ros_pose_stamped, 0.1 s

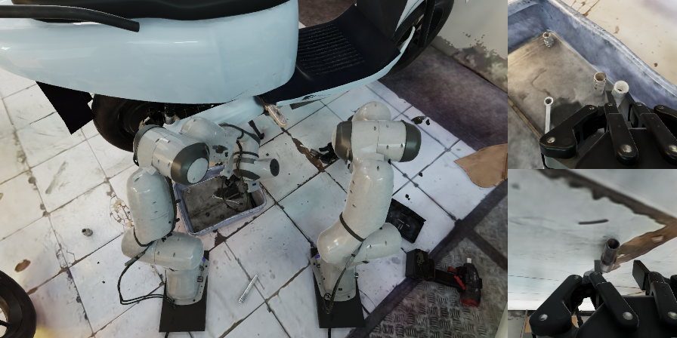R 520 -319 33, 36 62 -70, -87 50 0, 47. L 398 160 50, 27 66 -70, 93 -37 0, 17. Camera -188 14 1208, 47 0 -88, -2 -100 -1
right_pose: {position: {x: 0.5195, y: -0.3191, z: 0.0334}, orientation: {x: -0.460, y: 0.799, z: 0.194, w: 0.334}}
right_gripper: {position: 0.0470}
left_pose: {position: {x: 0.3979, y: 0.1603, z: 0.0504}, orientation: {x: -0.764, y: -0.516, z: -0.320, w: 0.217}}
left_gripper: {position: 0.0166}

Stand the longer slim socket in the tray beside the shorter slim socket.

right_pose: {position: {x: 0.5279, y: -0.3189, z: 0.0181}, orientation: {x: -0.464, y: 0.801, z: 0.192, w: 0.327}}
right_gripper: {position: 0.0471}
left_pose: {position: {x: 0.4036, y: 0.1558, z: 0.0383}, orientation: {x: -0.765, y: -0.517, z: -0.316, w: 0.217}}
left_gripper: {position: 0.0000}
